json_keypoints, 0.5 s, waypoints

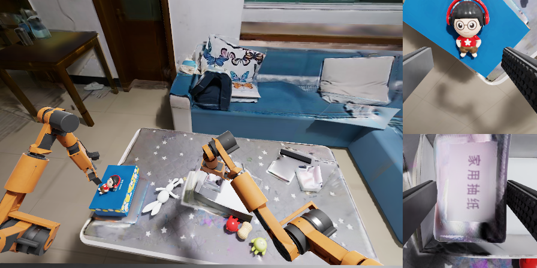R 545 -58 121, 34 -14 -93, -39 -92 0, 67. L 487 440 204, 2 -2 -100, -82 -58 0, 71. Base. Camera 58 1 879, 71 1 -71, 1 -100 -1
{"right": {"points": [503.8, -41.2, 232.4, 562.1, -18.0, 121.2, 527.8, -98.5, 120.8]}, "left": {"points": [485.4, 443.3, 324.2, 450.1, 414.2, 204.3, 524.5, 466.7, 204.2]}, "base": [0.0, 0.0, 0.000]}

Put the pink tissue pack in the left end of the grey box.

{"right": {"points": [506.0, -40.4, 213.3, 563.8, -19.6, 102.2, 531.4, -95.5, 101.8]}, "left": {"points": [485.5, 443.1, 324.2, 449.6, 413.7, 204.2, 525.2, 467.0, 204.2]}}
